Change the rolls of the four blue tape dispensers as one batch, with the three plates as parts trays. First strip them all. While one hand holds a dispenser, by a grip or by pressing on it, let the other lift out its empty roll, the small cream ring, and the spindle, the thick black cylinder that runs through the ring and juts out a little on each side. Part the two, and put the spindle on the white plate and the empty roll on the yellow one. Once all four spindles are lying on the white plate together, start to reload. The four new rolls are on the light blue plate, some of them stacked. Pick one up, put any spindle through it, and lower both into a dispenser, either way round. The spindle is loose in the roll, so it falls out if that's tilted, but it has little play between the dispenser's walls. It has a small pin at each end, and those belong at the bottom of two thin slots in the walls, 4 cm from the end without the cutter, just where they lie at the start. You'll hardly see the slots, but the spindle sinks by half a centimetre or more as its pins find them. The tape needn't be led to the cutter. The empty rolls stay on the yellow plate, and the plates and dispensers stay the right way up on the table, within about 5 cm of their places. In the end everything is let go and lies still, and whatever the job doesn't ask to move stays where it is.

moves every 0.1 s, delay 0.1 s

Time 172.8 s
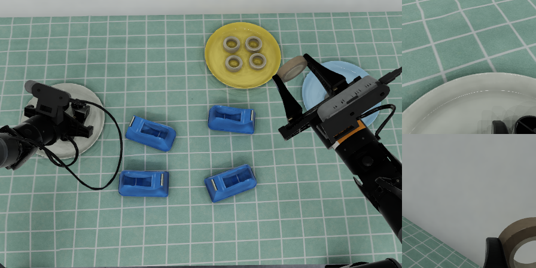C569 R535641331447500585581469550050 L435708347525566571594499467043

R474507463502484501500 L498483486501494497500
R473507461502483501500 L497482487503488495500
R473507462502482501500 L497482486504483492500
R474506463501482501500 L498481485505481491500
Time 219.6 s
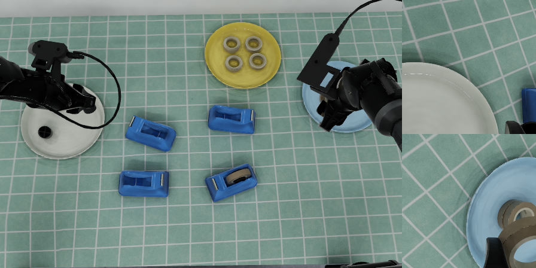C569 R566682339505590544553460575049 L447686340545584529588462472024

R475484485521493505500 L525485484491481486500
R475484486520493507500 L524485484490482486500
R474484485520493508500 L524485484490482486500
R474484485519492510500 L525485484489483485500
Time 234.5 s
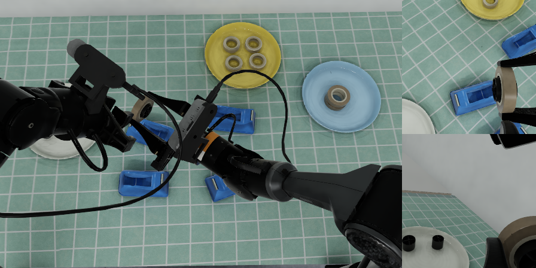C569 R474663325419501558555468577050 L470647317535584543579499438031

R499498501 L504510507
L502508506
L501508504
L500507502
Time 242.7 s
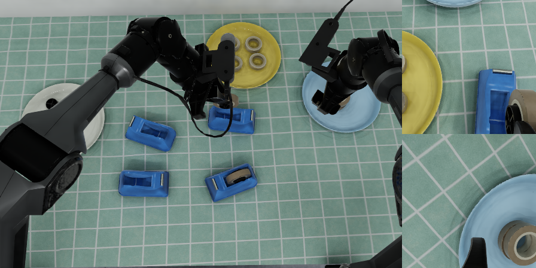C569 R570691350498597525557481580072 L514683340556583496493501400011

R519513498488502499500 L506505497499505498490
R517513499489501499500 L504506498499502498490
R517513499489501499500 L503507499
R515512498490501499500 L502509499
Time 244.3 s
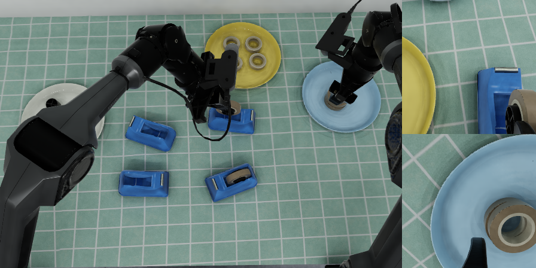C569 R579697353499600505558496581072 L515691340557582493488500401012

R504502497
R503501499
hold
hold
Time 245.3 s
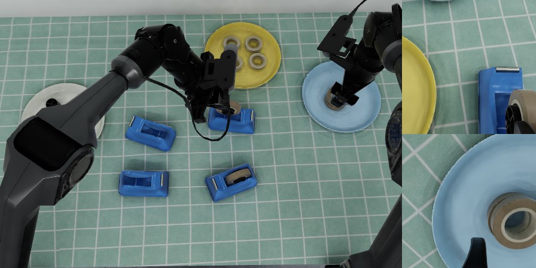C569 R580698352499600504559498581072 L515692341558581493488500401012

L500512502
L500512502
L500510501
L500507501
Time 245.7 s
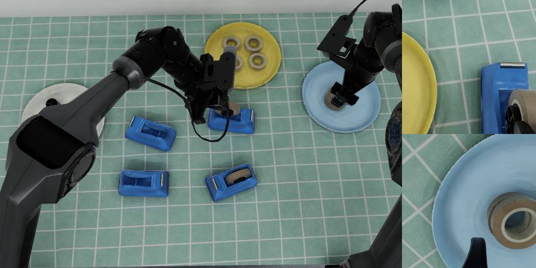C569 R580698352499600504559498581072 L515695341558581493488500401012

L500504500
L500503501
L500503500
L500503500
L500503500
L500503500
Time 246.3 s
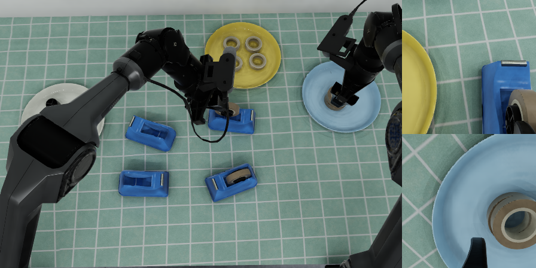C569 R580698352499600504559498581072 L515695341558581493488500401012

hold
hold
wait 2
L499500500500499499490
hold
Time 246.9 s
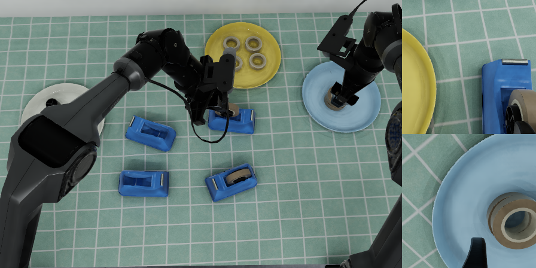C569 R580698352499600504559498581072 L515696341558581493488499401012

L499504501
L500506501
L500505501
L500507500
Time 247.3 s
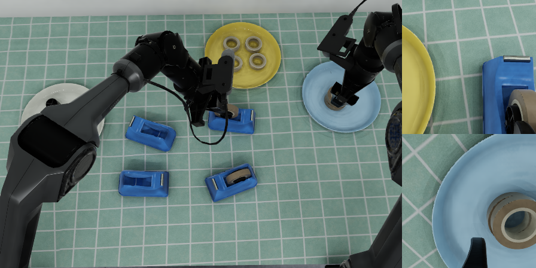C569 R580698352499600504559498581072 L514698341558581493489500401012

L500508500
L500510500
L501510499
L502510499
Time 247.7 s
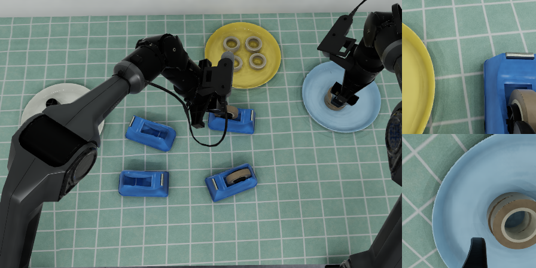C569 R580698352499600504559498581072 L514700341558581494489500401012

L502507498
L502505498
L502503498
L502502497
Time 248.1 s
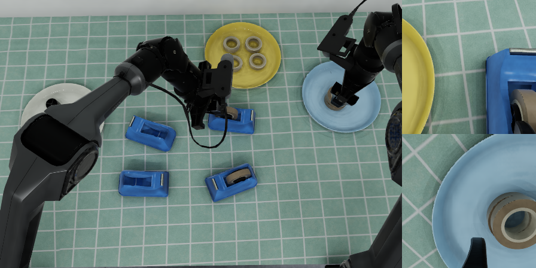C569 R580698352499600504559498581072 L515702341558581494489500401012

L502501498
L502501498
L502501498
L502500498
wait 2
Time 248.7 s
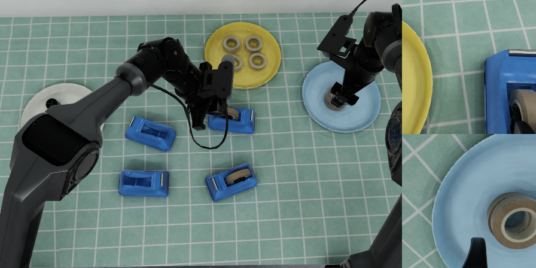C569 R580698352499600504559498581072 L515702341558581493489500401012

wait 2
L500500500500501501514
L500500500500501501513
L492491501500500501509
L483480502
L473474500502492502523
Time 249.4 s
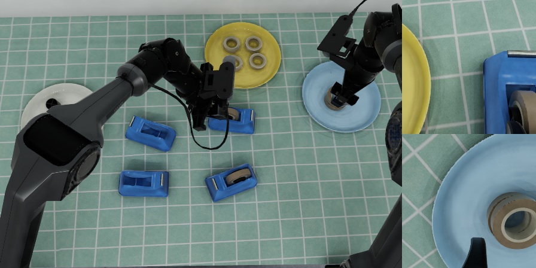C569 R580698352499600504559498581072 L514699340558581493489500401029

L465473498504485504523
L459482497505479506510
L456489497506476506500
L468494499504483504500
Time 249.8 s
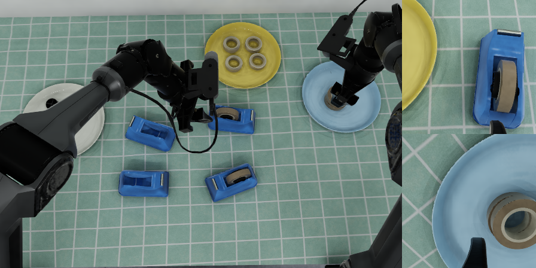C569 R580698352499600504559498581072 L503694338553584506506503400045

L467496499504483504500
L463497497505481504500
L468497498504484503500
L466497498506483502500
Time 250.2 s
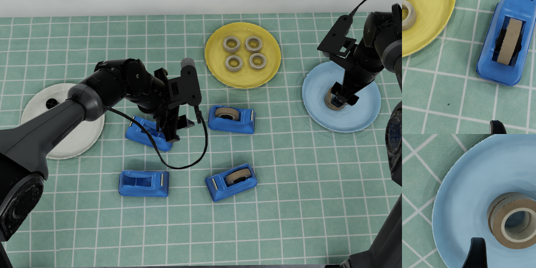C569 R580698352499600504559498581072 L493693335547586518523507403045

L462498497507482502500
L467498498506484502500
L464499498506483501500
L460499497507482501500
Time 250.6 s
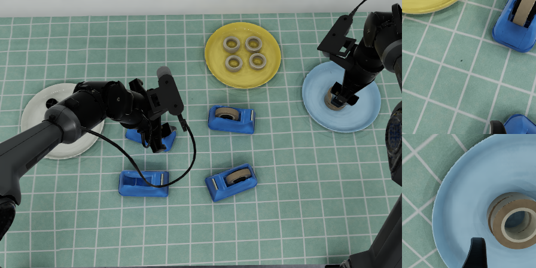C569 R580698352499600504559498581072 L483693333541586530539513409045

L465499497507485501500
L464499498508484500500
L461499497509482499500
L466499497508484499500
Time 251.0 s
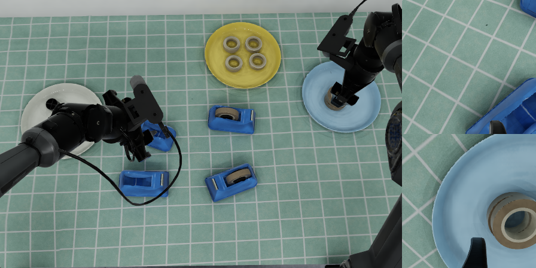C569 R580698352499600504559498581072 L472694330534584543554520418045

L464499497508484498500
L460499497509483497500
L465499497509485498500
L464500497509484497500
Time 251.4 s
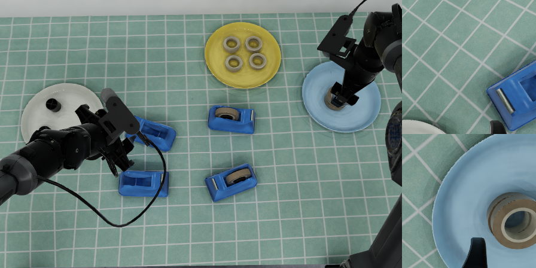C569 R580698352499600504559498581072 L460695327527579555568524431045

L461499496510482496500
L466499497508486497500
L465499497509484496500
L461500496509482495500
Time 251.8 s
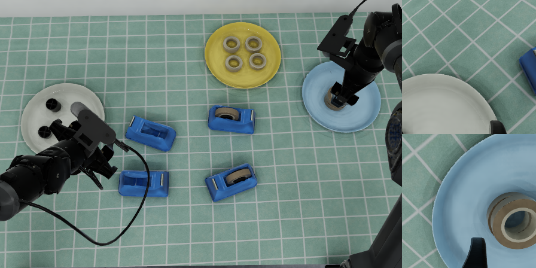C569 R580698352499600504559498581072 L448696325518573566580528447045

L467500497508485496500
L466500497508485496500
L463500496509483495500
L469499496508486496500
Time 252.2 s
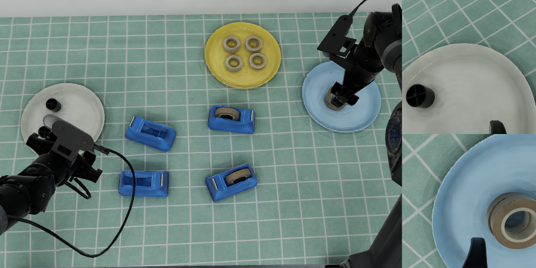C569 R580698352499600504559498581072 L438697323510568572589527463045

L468500496508485495500
L467500497508484495500
L471500497507486496500
L475501499505488496500
